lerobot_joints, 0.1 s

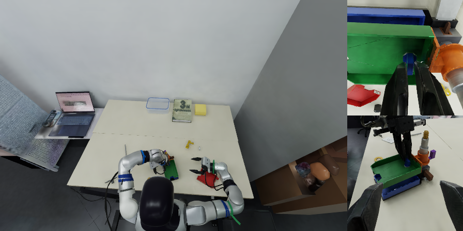R joints -29 -80 45 8 69 -23 67, 257 -150 145, 18 95 -26, 98 -19 1, 60. L joints -111 35 -103 4 78 -53 4, 285 5 81, 13 -24 -96, 94 33 4, 6. Camera -48 -63 1021, 62 3 -79, 2 -100 -2
{"right_j1.pos": -28.8, "right_j2.pos": -80.5, "right_j3.pos": 45.1, "right_j4.pos": 7.6, "right_j5.pos": 69.3, "right_j6.pos": -23.4, "right_j7.pos": 66.6, "right_grip.pos": 74, "left_j1.pos": -110.9, "left_j2.pos": 35.2, "left_j3.pos": -102.9, "left_j4.pos": 3.7, "left_j5.pos": 77.7, "left_j6.pos": -52.9, "left_j7.pos": 3.8, "left_grip.pos": 8}

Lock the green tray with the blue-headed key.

{"right_j1.pos": -28.8, "right_j2.pos": -80.5, "right_j3.pos": 45.1, "right_j4.pos": 7.6, "right_j5.pos": 69.3, "right_j6.pos": -23.4, "right_j7.pos": 66.6, "right_grip.pos": 74, "left_j1.pos": -110.7, "left_j2.pos": 35.0, "left_j3.pos": -103.2, "left_j4.pos": 3.6, "left_j5.pos": 77.6, "left_j6.pos": -52.9, "left_j7.pos": 3.4, "left_grip.pos": 23}
